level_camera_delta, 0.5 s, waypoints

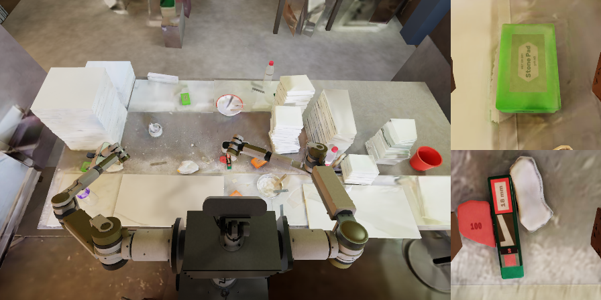R 82 1288 761, -2 96 28, 100 3 -1, 82. L -743 1286 681, -70 71 6, 9 1 100, 84. Camera 1368, 2 85 52, 100 -3 0

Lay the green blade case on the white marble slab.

R460493492508486497499 L503501501500501500500
